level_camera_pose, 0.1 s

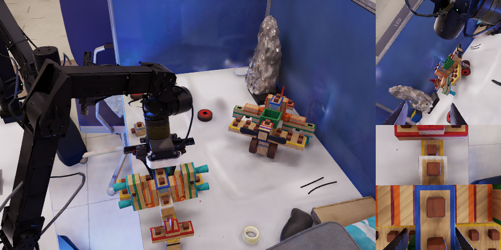R -61 632 593, 8 92 -38, -98 0 -20, 46. L -199 505 799, 99 -4 -15, -6 80 -60, 44. Camera 740, 0 63 78, 100 0 0
R485658398508592462402500480046 L450626450599496485494580440044

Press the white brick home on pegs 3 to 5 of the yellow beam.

R484651401508592462402499479046 L450626450599496484494580440045
